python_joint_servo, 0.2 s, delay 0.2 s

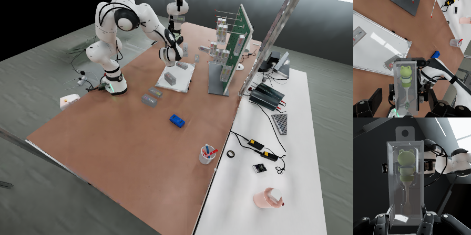R joints -4 29 43 -136 107 63 -57, 237 -45 468, -32 56 76, -51 58 -64, 46. L joints -34 -30 -25 -129 -20 140 -86, 268 37 522, 31 -55 -77, 51 -59 63, 76. Camera 851 -1152 876, -24 55 -80, 88 47 6
right.servo_j([-0.063, 0.497, 0.756, -2.365, 1.865, 1.099, -1.003])
right.gripper.move(0.046)
left.servo_j([-0.586, -0.525, -0.431, -2.257, -0.346, 2.435, -1.502])
left.gripper.move(0.076)

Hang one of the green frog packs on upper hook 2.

right.servo_j([-0.063, 0.508, 0.758, -2.361, 1.869, 1.095, -1.013])
right.gripper.move(0.006)
left.servo_j([-0.586, -0.518, -0.433, -2.258, -0.347, 2.441, -1.501])
